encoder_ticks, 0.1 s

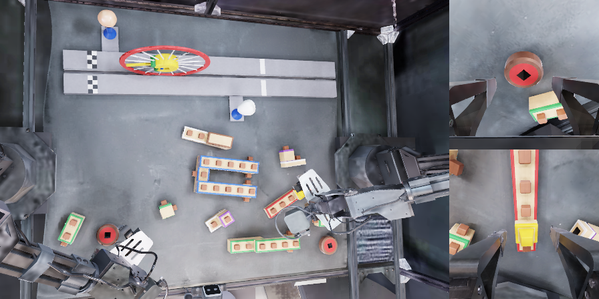R joints 18 -11 49 -1 50 -11, -73 -244 59, 0 2 -100, 86 50 1, 50. L joints -38 9 30 2 65 7, -161 246 50, 19 18 -97, -68 73 0, 62. Camera -4 197 870, 7 -27 -96, -2 -96 27
2250,1917,2604,2032,2621,1921,50,1615,2150,2392,2070,2787,2132,62

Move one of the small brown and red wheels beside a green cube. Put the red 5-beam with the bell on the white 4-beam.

2251,1928,2608,2033,2617,1921,50,1615,2150,2392,2070,2787,2133,63
